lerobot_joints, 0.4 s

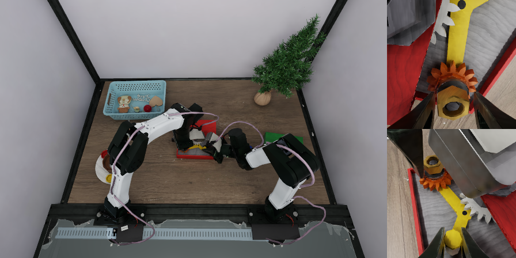R joints 29 99 27 37 -34 -21, 279 -41 50, 33 82 -47, 93 -37 0, 15. L joints -41 119 92 -66 0 30, 288 59 57, -3 5 -100, -94 -33 1, 35. Camera -168 -8 952, 52 2 -85, 0 -100 -2
{"right_j1.pos": 29.1, "right_j2.pos": 98.7, "right_j3.pos": 27.3, "right_j4.pos": 37.5, "right_j5.pos": -33.8, "right_j6.pos": -21.2, "right_grip.pos": 16, "left_j1.pos": -41.1, "left_j2.pos": 118.6, "left_j3.pos": 91.9, "left_j4.pos": -65.8, "left_j5.pos": -0.5, "left_j6.pos": 30.2, "left_grip.pos": 37}

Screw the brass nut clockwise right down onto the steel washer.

{"right_j1.pos": 28.9, "right_j2.pos": 98.5, "right_j3.pos": 28.2, "right_j4.pos": 35.2, "right_j5.pos": -33.9, "right_j6.pos": -21.6, "right_grip.pos": 12, "left_j1.pos": -41.1, "left_j2.pos": 118.0, "left_j3.pos": 92.3, "left_j4.pos": -65.6, "left_j5.pos": -0.1, "left_j6.pos": 29.8, "left_grip.pos": 37}
